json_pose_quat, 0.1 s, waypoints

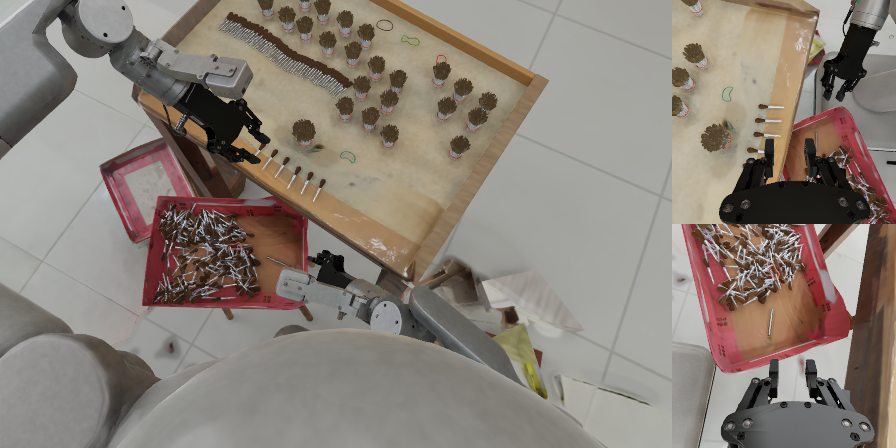R 268 160 -34, 19 70 -69, 93 10 36, 26. L 368 297 157, 5 -68 -73, -100 -7 0, 30. Camera 114 41 791, 29 13 -95, 42 -91 0
{"right": {"position": [0.268, 0.160, -0.034], "rotation": [0.150, -0.562, -0.727, -0.365], "gripper": 0.026}, "left": {"position": [0.368, 0.297, 0.157], "rotation": [0.249, 0.681, -0.634, 0.269], "gripper": 0.030}}

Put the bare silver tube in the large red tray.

{"right": {"position": [0.272, 0.151, -0.029], "rotation": [0.149, -0.565, -0.725, -0.364], "gripper": 0.027}, "left": {"rotation": [0.248, 0.682, -0.633, 0.269]}}
